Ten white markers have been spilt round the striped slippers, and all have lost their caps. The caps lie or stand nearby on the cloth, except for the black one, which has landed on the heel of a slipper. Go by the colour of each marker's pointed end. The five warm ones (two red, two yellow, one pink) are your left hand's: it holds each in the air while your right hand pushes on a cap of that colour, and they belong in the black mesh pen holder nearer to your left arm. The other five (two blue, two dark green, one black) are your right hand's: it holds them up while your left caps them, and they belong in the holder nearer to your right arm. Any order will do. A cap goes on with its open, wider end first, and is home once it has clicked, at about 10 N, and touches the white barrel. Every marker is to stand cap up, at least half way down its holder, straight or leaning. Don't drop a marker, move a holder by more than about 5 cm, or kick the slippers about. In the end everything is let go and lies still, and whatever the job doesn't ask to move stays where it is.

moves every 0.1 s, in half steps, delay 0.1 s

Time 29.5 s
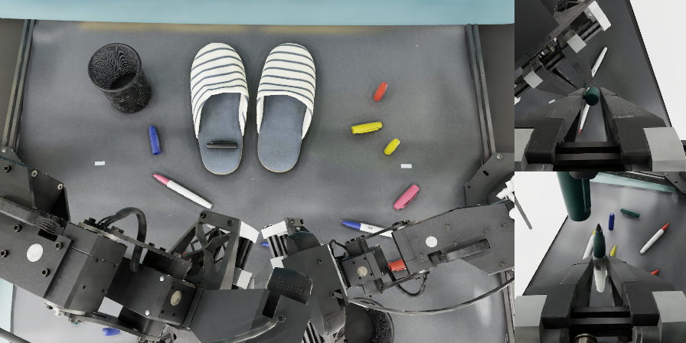C573 R495642251415545472469500595010 L499618249543589483465500406012

R500498488 L496478500
R500498488 L496478500
R499498491 L496478500
R499498494 L496482500
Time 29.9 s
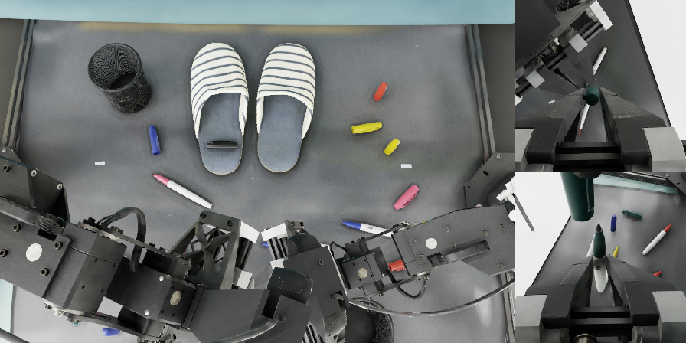C573 R495642250415545471468501595010 L499617249543589483465499406012

L496484500
L497488502
L498490501
L500496500
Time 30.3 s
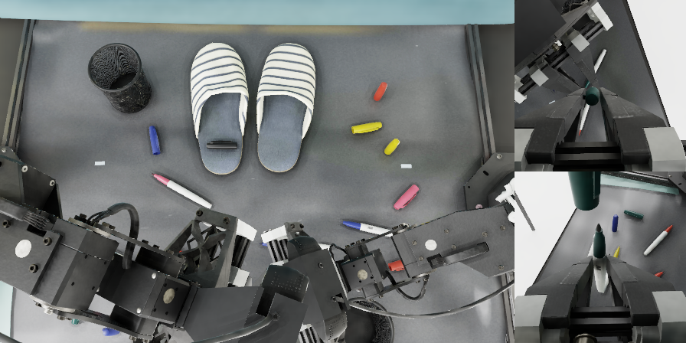C573 R495642250415545471468500595010 L499616249544588482464499407012

hold
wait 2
L497504502
L492510507
L492516509
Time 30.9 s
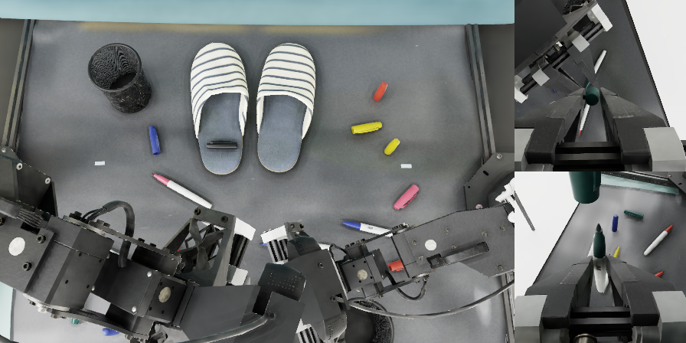C573 R495642250415545471468500595010 L498614249545587482464499407012

L493522508
L497526506
L499528505
L501530506
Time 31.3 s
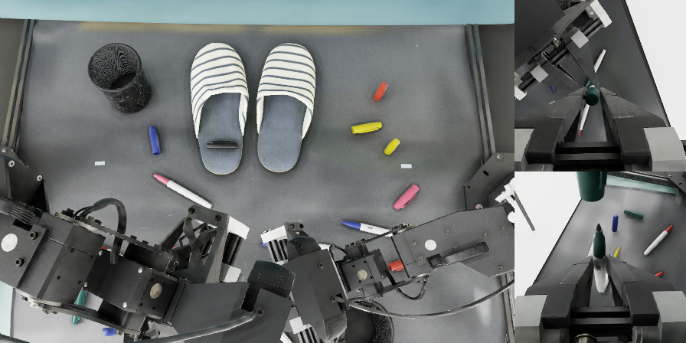C573 R495642250415545471468500595010 L497616249546587482464499407012

L501522506
L500518507
L499514505
L500516504
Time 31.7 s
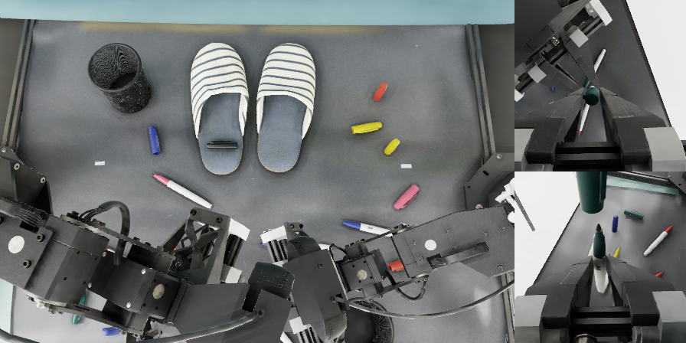C573 R495642250415545471468500595010 L497617249546587481464499407012

L500514504
L500514504
L500510504
L500508504
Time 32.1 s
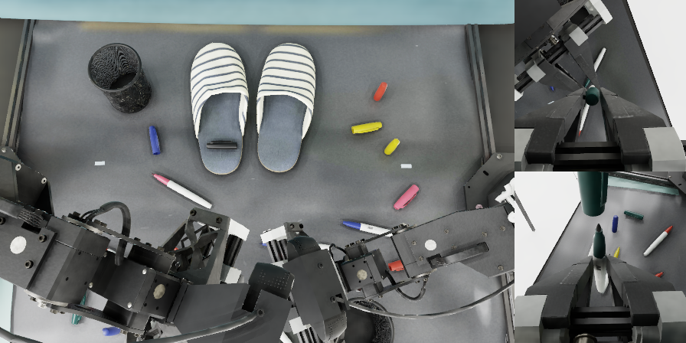C573 R495642250415545471468500595010 L497618249545587482464499407012

L502506503
L502504503
L502502503
hold
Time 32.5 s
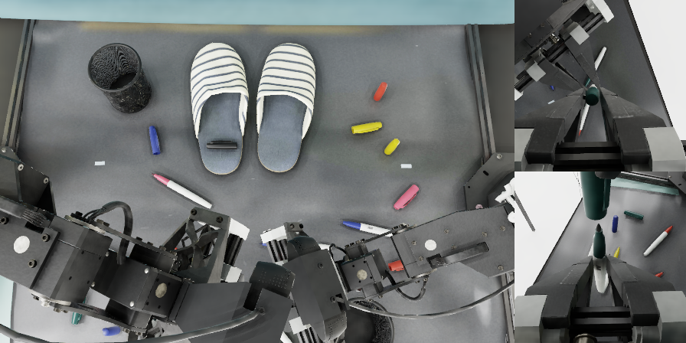C573 R495642250415545471468500595010 L497619250545588482464499407012

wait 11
L497502499
L497502502
L496504500
hold
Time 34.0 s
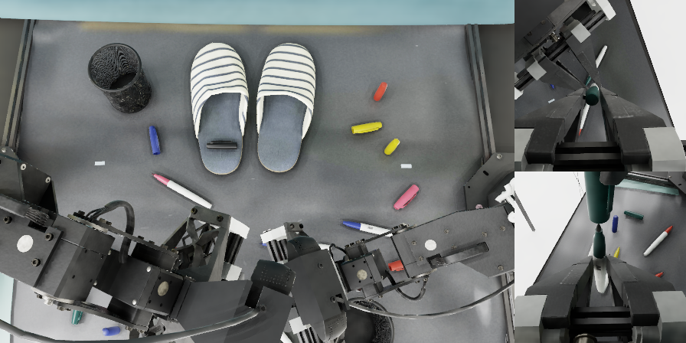C573 R495642250415545471468500595010 L497620250544588482464499407012

L497496499
L497496499
L499496498
L499498498
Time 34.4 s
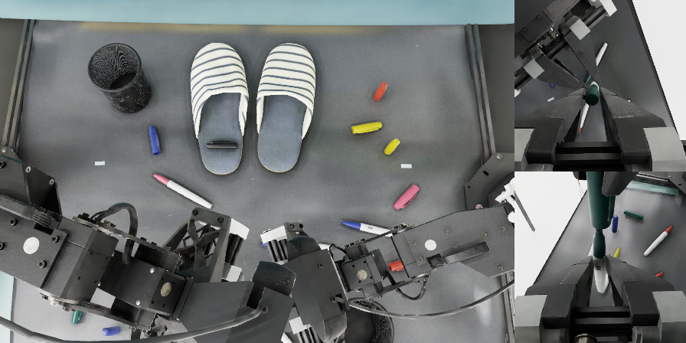C573 R495642250415545471468500595010 L497621250543589483464499407012

L500496500
L497496499
L498498501
L499500498
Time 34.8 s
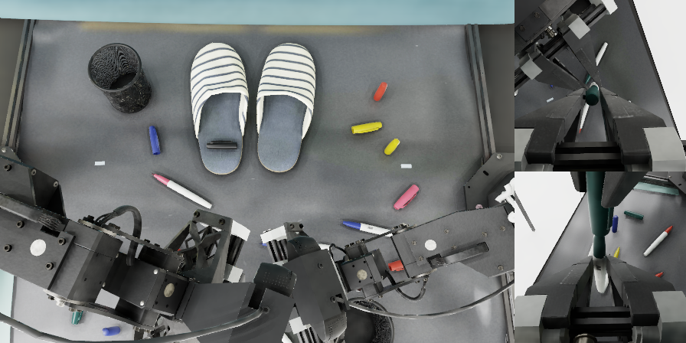C573 R495642250415545471468500595010 L497623250543589483464499407012

L499502498
L498508501
L500510500
L502512499
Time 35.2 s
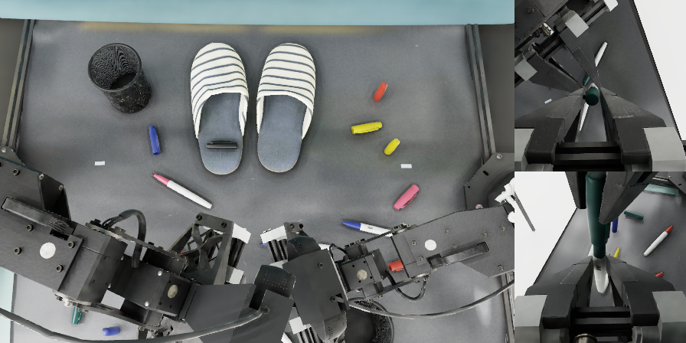C573 R495642250415545471468501595010 L497627250543589482464499407012

L500512500
R501498502 L500512500
R501496502 L500508500
R501496502 L500512500
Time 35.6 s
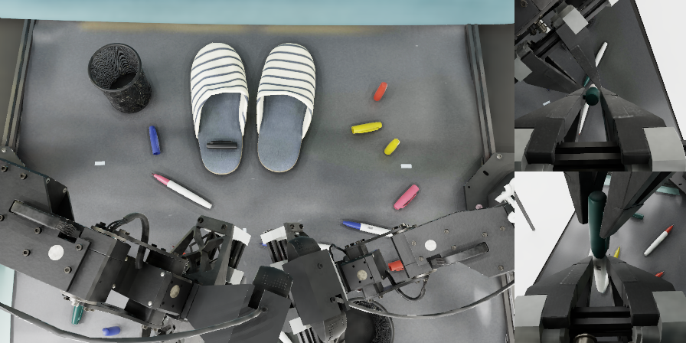C573 R495642249415545471468500595010 L497629250544588482464499407012

R500492500 L500516500
R499488503 L500520500
R498482501 L498524501
R497480502 L498520501
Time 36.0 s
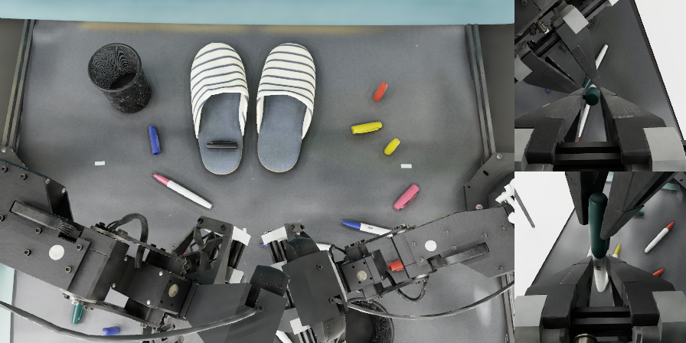C573 R495643249416547471468501595010 L497630250546587482464499407012

R496478500 L498518501
R496478500 L498514501
R496476500497502506491 L498514501
R496476500499502505491 L497514499
R496476500499502505491 L497512499
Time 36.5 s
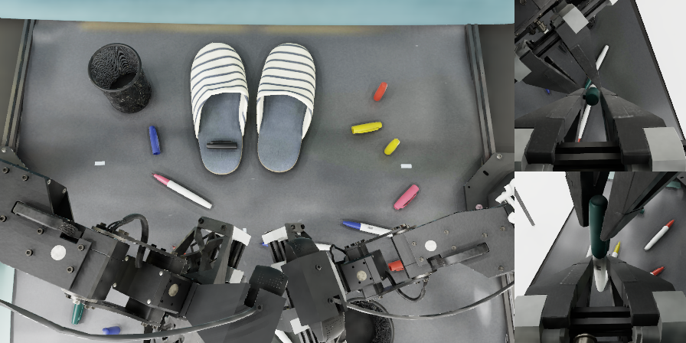C573 R495643250416547471468501595010 L497631250546587482464500407012

R497482499 L500508500
R497482499 L499508498
R497482499 L499508498
R496482500 L499508498
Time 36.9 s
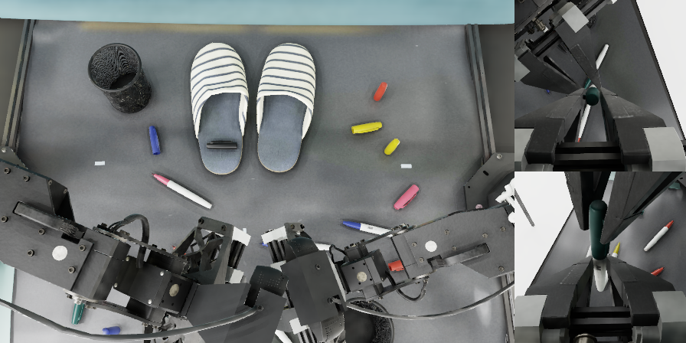C573 R495643250416547472468501595010 L497632250546587482464500407012

R498482501 L499508498
R498484501 L499510498
R499486498 L500510500
R499486498 L500510500
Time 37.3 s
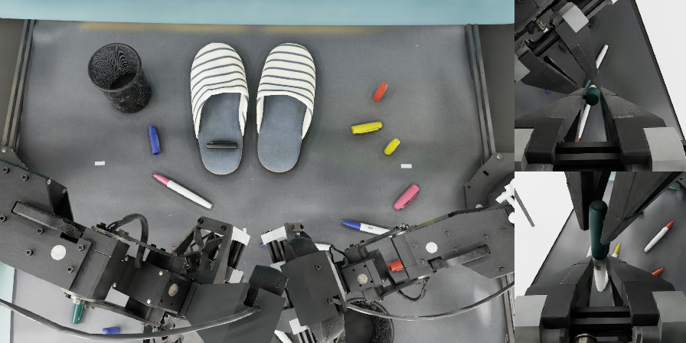C573 R495643250416547472468501595010 L497631250546587481464499407012

R499488498 L500510500
R500492500 L501510502
R500492500 L500512500
R500492500 L500514500
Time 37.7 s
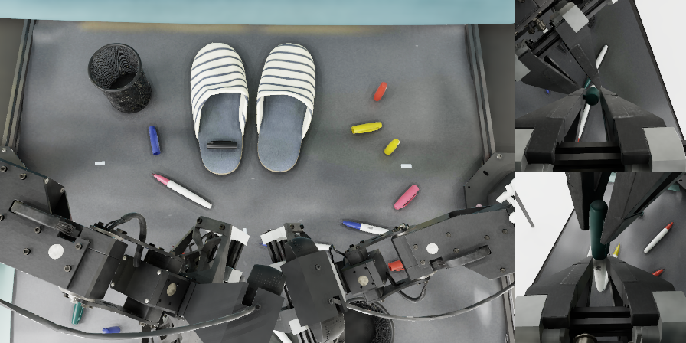C573 R495642249416546472468501595010 L497631250546587481464499407012

R500494500 L500514500
R500496500 L500516500
R500496500 L500516500
L500516500
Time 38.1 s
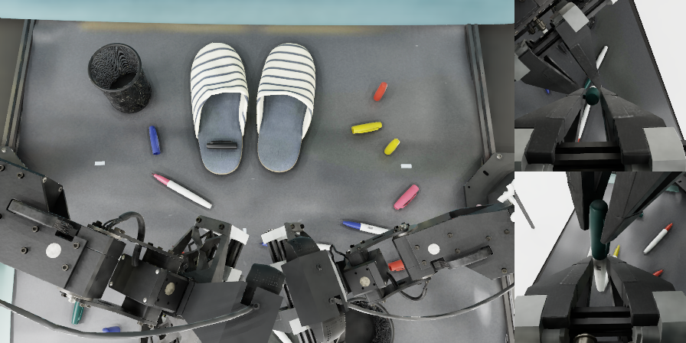C573 R495642250416546472468501595010 L497630250547586481464499407012

L500518500
L502516499
L502518499
L500518500
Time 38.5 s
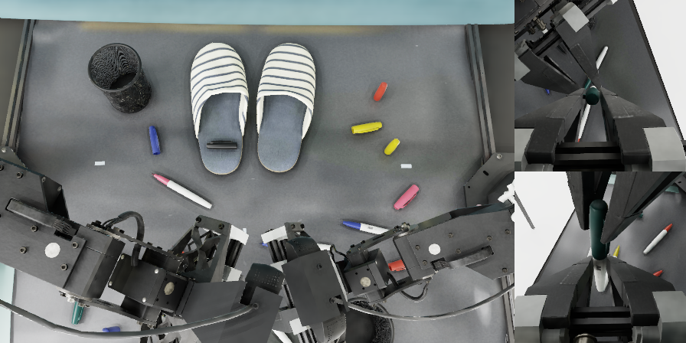C573 R495641250416546472468501595010 L497630250547586481464499407012

L500496500
L500476500
L500482500
R503512501 L502494499
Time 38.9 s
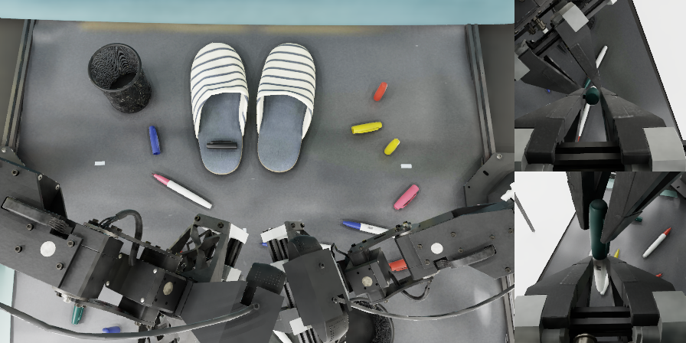C573 R494639250415544471468500595010 L497627250546587481464499407012

R503518501
R503518501
R503518501
R503518501
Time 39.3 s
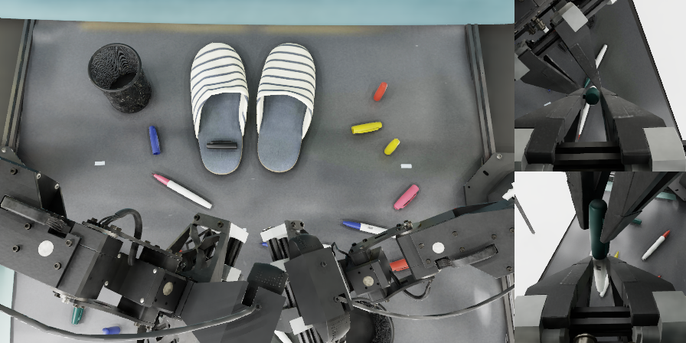C573 R494639250415544471468500595010 L497627250545587481464499407012

R503518501 L502504499
R501516502 L502504499
R501516502 L502504499
R503514501 L502504499
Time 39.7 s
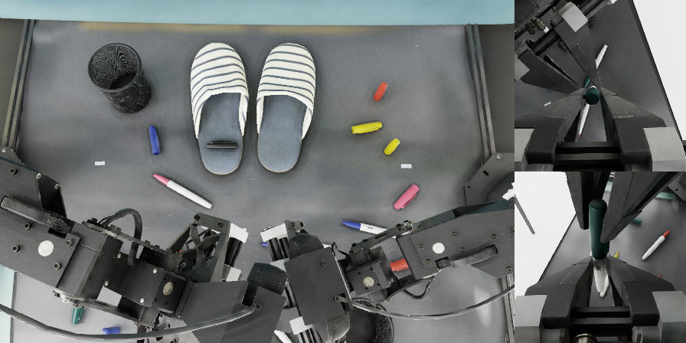C573 R495639250415544472468500595010 L497627250545587482464499407012

R502514499
R500510500
R499508498
R500506500
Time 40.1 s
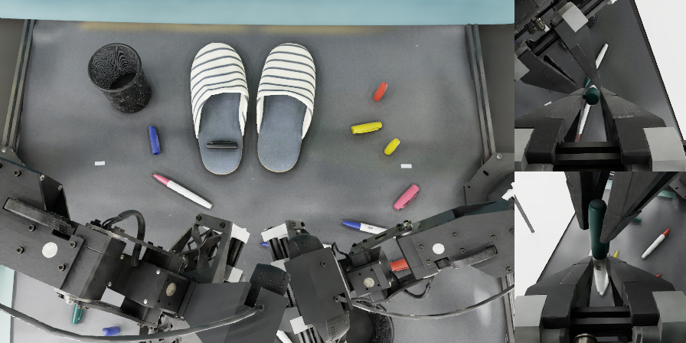C573 R495639250415544472469500595010 L497628250545588482464499407012

R500508500
R502506499 L502496499
R500504500 L502496499
R501506497 L502494499
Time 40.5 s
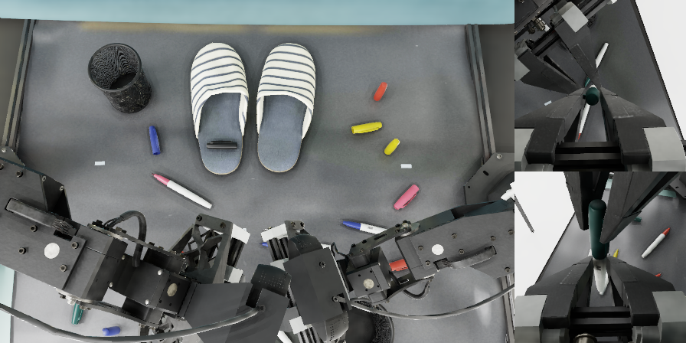C573 R495640250415544472469500595010 L497628250544588482464499407012

L502496499
L501496497
L502496499
L502496499
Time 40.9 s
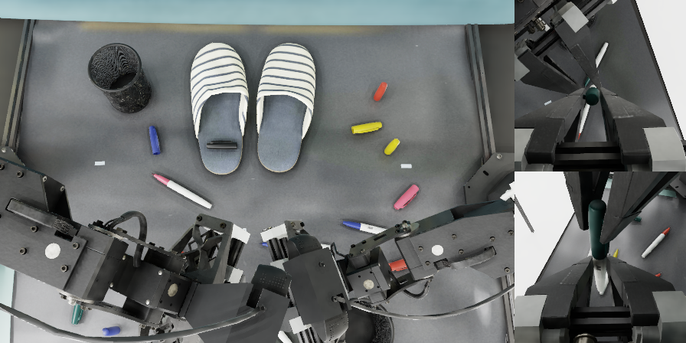C573 R495640250415545472469500595010 L497628250544588482464499407012

hold
L502496499
hold
hold
hold
L501494502
L501496502
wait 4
L500498500500500500517
L500498500500500500517
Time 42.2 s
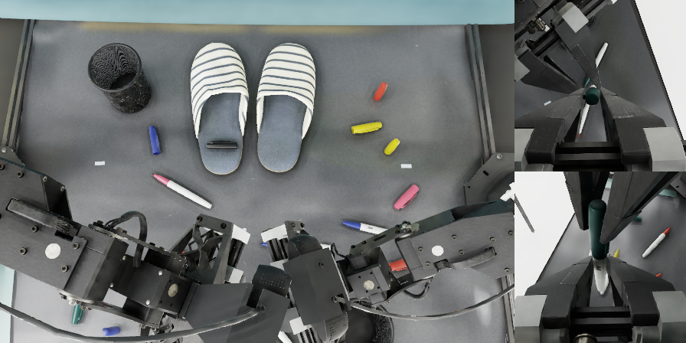C573 R495640250415545472469500595010 L497628250544588482464499407013

L500498500502502499513
L499500498
R499498505
R499500505
